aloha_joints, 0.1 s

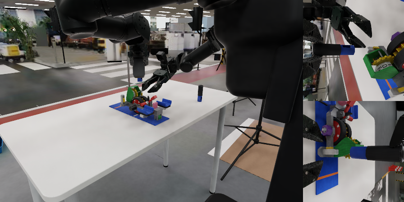R joints -64 -30 98 -39 -61 -28 64, 518 -87 84, -2 89 -45, 100 2 0, 41. L joints -79 45 -91 -116 -90 -20 -30, 518 -43 232, 62 -60 -51, 69 73 -2, 27. Camera -232 644 403, 65 -68 -34, -72 -70 0
[-1.386, 0.790, -1.592, -2.019, -1.579, -0.353, -0.521, 0.28, -1.124, -0.526, 1.708, -0.677, -1.068, -0.495, 1.124, 0.44]

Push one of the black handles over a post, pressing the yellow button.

[-1.360, 0.779, -1.611, -2.001, -1.614, -0.333, -0.511, 0.00, -1.124, -0.526, 1.708, -0.677, -1.068, -0.495, 1.124, 0.43]
